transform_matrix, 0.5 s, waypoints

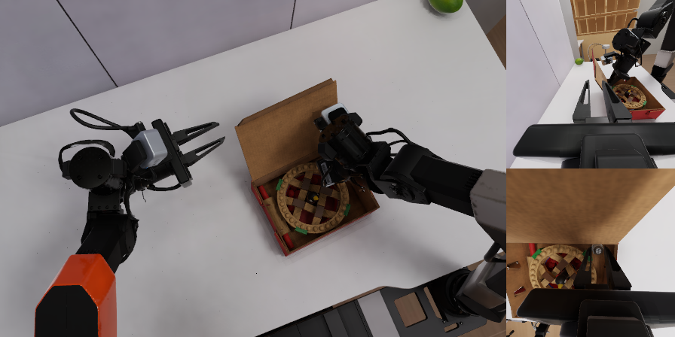R 338 -174 59, 48 4 -88, 9 -100 0, 21. L 400 25 211, 9 -100 0, -99 -9 -10, 21. Camera 171 51 843, 24 -9 -97, -36 -93 0
right matrix: 0.874 0.089 0.478 0.338 0.079 -0.996 0.040 -0.174 0.480 0.003 -0.877 0.059; gripper: 0.021
left matrix: -0.097 -0.991 0.089 0.400 -0.008 -0.089 -0.996 0.025 0.995 -0.098 0.001 0.211; gripper: 0.021

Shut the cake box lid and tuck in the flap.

right matrix: 0.882 0.274 0.385 0.326 0.244 -0.962 0.125 -0.184 0.404 -0.016 -0.915 0.135; gripper: 0.020
left matrix: -0.098 -0.991 0.090 0.400 -0.008 -0.089 -0.996 0.025 0.995 -0.099 0.000 0.211
